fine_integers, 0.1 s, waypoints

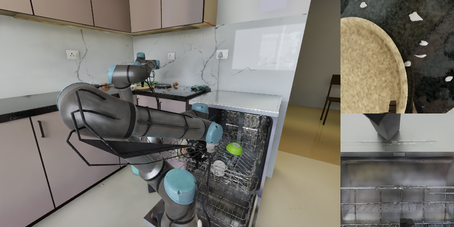R 165 -174 609, 2 2 -100, -64 77 0, 0. L -6 824 894, 4 42 -91, -8 -90 -42, 22. Camera -158 -838 1115, 24 92 -30, 97 -26 0
16479,-17422,60881,-10604,29252,184,0,-561,82417,89424,-27038,1251,-260,2206

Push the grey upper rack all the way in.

18722,-15385,60852,-10603,29226,158,0,367,83360,87858,-27041,1227,-254,2214
